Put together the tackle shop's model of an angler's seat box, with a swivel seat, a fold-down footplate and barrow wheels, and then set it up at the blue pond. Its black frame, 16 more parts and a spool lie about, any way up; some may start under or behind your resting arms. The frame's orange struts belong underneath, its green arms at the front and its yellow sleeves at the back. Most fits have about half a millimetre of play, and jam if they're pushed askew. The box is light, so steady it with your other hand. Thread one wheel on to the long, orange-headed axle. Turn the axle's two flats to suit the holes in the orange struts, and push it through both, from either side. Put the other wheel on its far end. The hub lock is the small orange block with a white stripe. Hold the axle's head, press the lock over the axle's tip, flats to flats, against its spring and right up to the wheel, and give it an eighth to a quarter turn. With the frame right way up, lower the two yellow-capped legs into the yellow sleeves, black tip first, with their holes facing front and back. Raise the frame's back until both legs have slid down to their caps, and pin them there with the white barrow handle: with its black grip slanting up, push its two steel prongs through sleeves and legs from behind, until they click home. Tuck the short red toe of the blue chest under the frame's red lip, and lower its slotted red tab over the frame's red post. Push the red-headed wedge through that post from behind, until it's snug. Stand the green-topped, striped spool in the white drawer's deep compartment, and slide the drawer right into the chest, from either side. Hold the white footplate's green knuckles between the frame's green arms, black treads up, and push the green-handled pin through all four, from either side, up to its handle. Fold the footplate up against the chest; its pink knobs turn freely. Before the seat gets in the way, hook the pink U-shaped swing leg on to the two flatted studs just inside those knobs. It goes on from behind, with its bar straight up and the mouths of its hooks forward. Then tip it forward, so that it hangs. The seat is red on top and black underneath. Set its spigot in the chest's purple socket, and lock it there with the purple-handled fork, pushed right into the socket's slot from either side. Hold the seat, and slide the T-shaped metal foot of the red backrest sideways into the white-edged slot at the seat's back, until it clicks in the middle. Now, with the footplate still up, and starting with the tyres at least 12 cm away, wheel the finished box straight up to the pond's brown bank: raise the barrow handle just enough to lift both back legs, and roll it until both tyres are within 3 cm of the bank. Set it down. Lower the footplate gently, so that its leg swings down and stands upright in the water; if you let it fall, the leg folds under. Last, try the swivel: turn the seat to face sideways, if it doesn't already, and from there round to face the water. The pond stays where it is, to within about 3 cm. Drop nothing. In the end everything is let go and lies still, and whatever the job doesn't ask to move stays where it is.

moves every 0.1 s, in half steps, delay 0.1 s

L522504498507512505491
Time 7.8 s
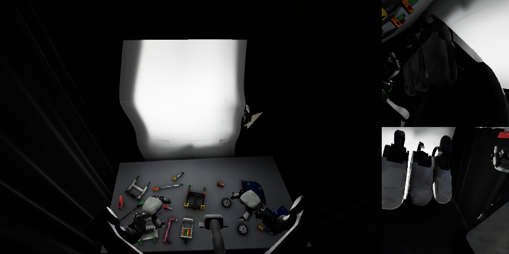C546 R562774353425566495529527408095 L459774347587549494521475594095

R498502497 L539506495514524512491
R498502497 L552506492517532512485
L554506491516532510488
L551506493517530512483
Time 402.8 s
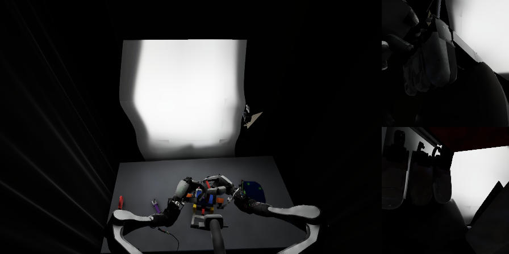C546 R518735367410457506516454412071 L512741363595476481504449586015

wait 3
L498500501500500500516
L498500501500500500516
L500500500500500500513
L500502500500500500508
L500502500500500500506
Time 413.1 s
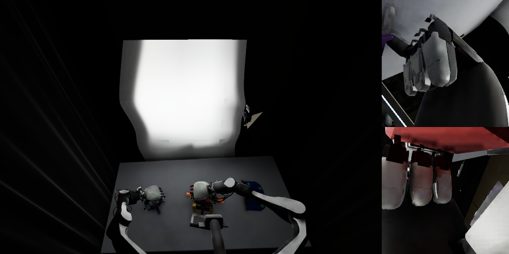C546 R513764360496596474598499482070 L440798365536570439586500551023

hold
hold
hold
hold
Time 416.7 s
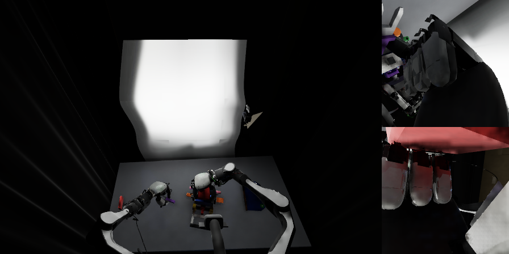C546 R513760361490574433598497483070 L460782369584547473529503596014

R502494496 L511490504496486495490
R502494496 L514488504496486495490
R502492496 L514488504498486494490
R503494498 L514488504497484492490
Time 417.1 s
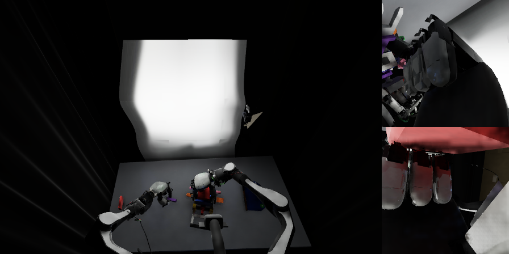C546 R513760361490572432598498483070 L463781370587546479521504598014

L507490502496488495490
L504492502498494497490
L500494503
L497496502
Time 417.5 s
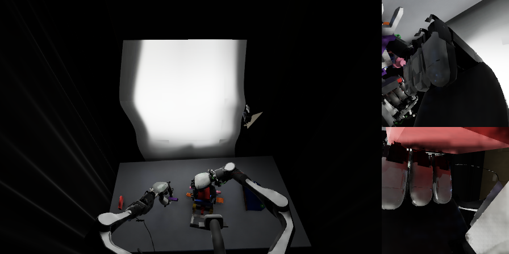C546 R514760361490572431598498483070 L464781370589543483516506599014

L497496502
L497496502
L497496502
hold
hold
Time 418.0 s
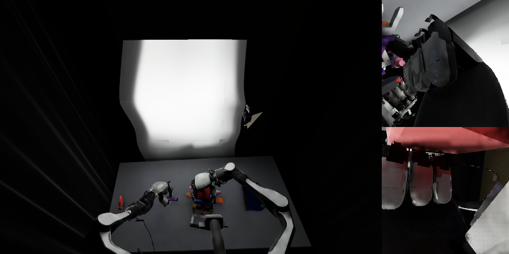C546 R514760361490572431598498483070 L464780370589543484515506599014

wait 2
R500502497503498500490
R501506494504498499490
R502508499
R501508502
R500508503
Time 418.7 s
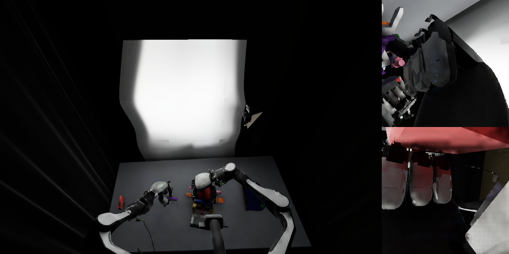C546 R514760361490573432598498482070 L464780370589543484515506599014

R498508501
R499506498
R503506500
R501508502
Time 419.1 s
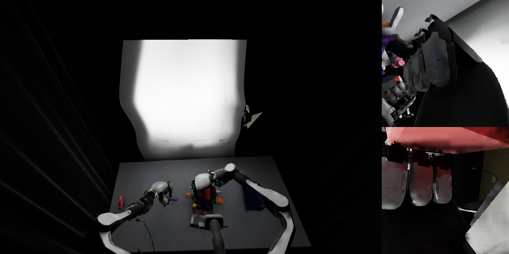C546 R514761361490573432599498483070 L464780370589543484515506599014

R498508501
R497506502
R496504501
R497502500
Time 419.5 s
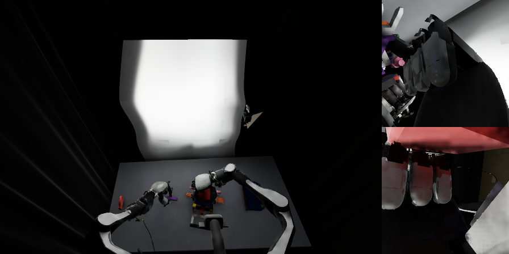C546 R514762361490573432599498483070 L464780370589543484515506599014

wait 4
R498504501
R498506501
R497506500
R497506500
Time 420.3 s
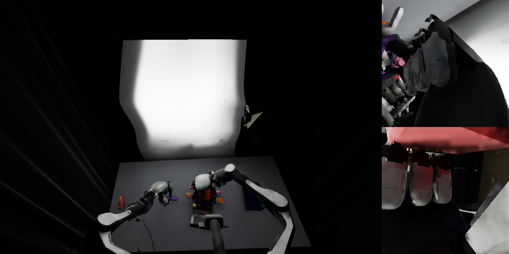C546 R514763361491573432599498484070 L464780370589543484515506599014

R497504500
R500504500
R498504501
R498506501
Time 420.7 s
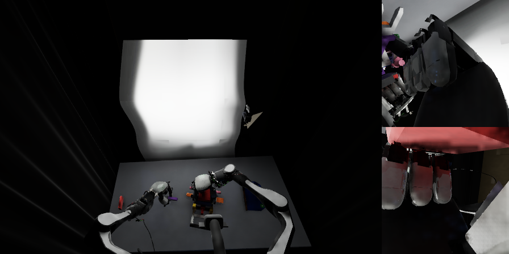C546 R514764361491573432599497484070 L464780370589543484515506599014

R497504500
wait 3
R500502500
R500506500
R500508500
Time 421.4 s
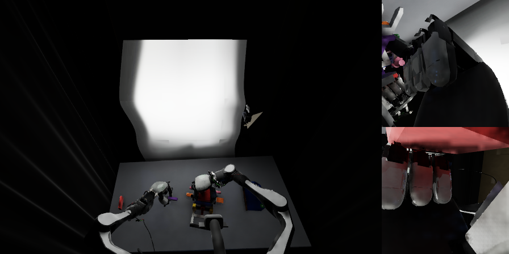C546 R514764361490573432599498483070 L464780370589543484515506599014

R500510500
R499506498
R500504500
hold
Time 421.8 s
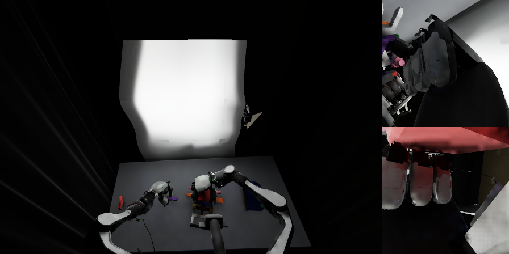C546 R514766361490573432599498483070 L464780370589543484515506599014

hold
hold
hold
R500502500502498499519
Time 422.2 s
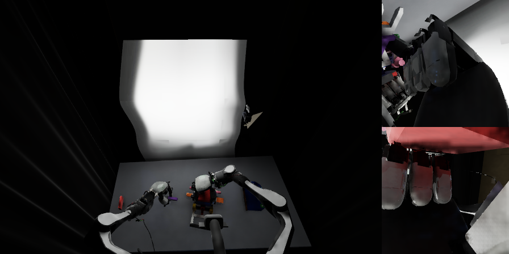C546 R514766361490573432599498483070 L464780370589543484515506599014

R500502500502498499519
R499502498500500500516
R502498499499500498509
R506500501499500498506
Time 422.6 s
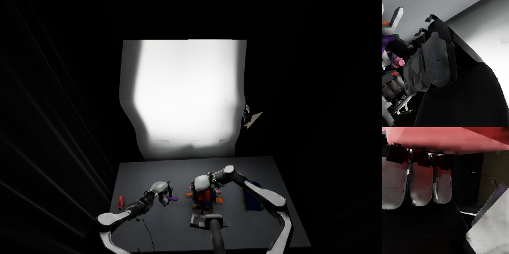C546 R513766361490573433599498484078 L464780370589543484515506599014

R504500502500500500505
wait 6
R499460498499500506500 L523468490499502486490
R499418496499500511500 L548436480496502472490
R497398502499502524500 L557418478498502468490
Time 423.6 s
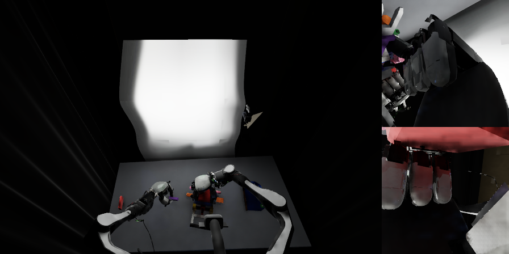C546 R514763361490572432599498483080 L467777369591537483516507599014

R490402503500502536500 L555416479498502468490
R491414505499502537484 L554418478496502470490
R492418503497502535484 L554420478495502468490
R490416503496502537470 L554420475495502468490
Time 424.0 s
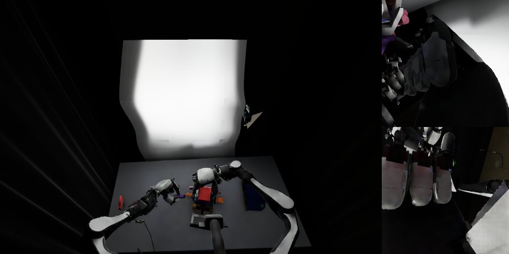C546 R512745361473567431596520482075 L479760365597514482518506598014

R488416504497502538477 L554422475495502468490
R490418503499502537467 L555420477495502468490
R488418501497502535477 L555422477495502468490
R488448497497502522487 L538444483497500477490
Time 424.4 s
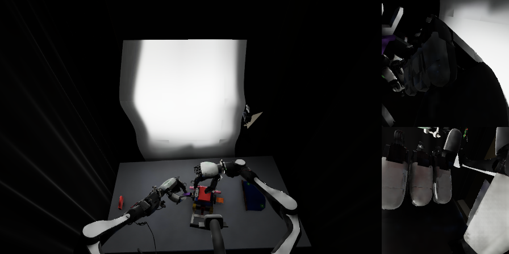C546 R509729362456556430588543480039 L490745360598492480521505598014

R487480490500500510500 L521470491499500488490
R489498486 L510484497498500494490
R490500487500498503500 L508486497498500494490
R489498489 L508488497
